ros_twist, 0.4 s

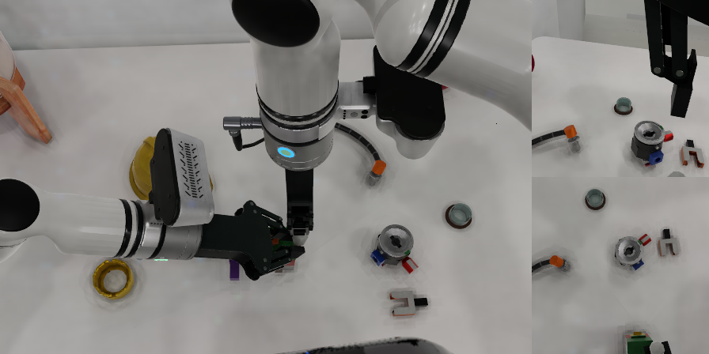R 322 -42 214, -3 -5 -100, -99 15 2, 28. L 320 -37 111, 2 -82 -57, -100 -7 7, 16. Camera 98 21 775, 43 -5 -90, -12 -99 0

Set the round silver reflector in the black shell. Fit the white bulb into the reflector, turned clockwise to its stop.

right_twist: {linear: {x: 0.002, y: 0.025, z: -0.002}, angular: {x: -0.04, y: 0.06, z: 0.26}}
right_gripper: {position: 0.027}
left_twist: {linear: {x: 0.000, y: 0.000, z: 0.000}, angular: {x: 0.00, y: 0.00, z: 0.00}}
left_gripper: {position: 0.001}
